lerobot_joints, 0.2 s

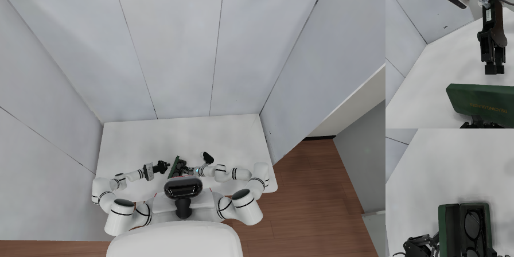R joints 34 93 -156 -93 -148 -22 287, 297 10 67, 30 62 -72, -31 -65 -69, 37. L joints -28 -90 165 46 163 -46 -179, 349 108 53, 39 -79 -48, -86 -12 -50, 0. Camera -107 -34 1363, 48 -3 -88, -7 -100 -1
{"right_j1.pos": 33.8, "right_j2.pos": 93.1, "right_j3.pos": -155.5, "right_j4.pos": -93.2, "right_j5.pos": -148.5, "right_j6.pos": -22.4, "right_j7.pos": 287.3, "right_grip.pos": 62, "left_j1.pos": -27.8, "left_j2.pos": -90.4, "left_j3.pos": 165.3, "left_j4.pos": 46.0, "left_j5.pos": 163.0, "left_j6.pos": -45.8, "left_j7.pos": -178.7, "left_grip.pos": 0}

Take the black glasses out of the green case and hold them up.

{"right_j1.pos": 33.9, "right_j2.pos": 93.6, "right_j3.pos": -155.8, "right_j4.pos": -92.2, "right_j5.pos": -148.4, "right_j6.pos": -21.7, "right_j7.pos": 287.1, "right_grip.pos": 42, "left_j1.pos": -27.9, "left_j2.pos": -87.2, "left_j3.pos": 165.1, "left_j4.pos": 49.2, "left_j5.pos": 162.6, "left_j6.pos": -43.2, "left_j7.pos": -179.4, "left_grip.pos": 0}
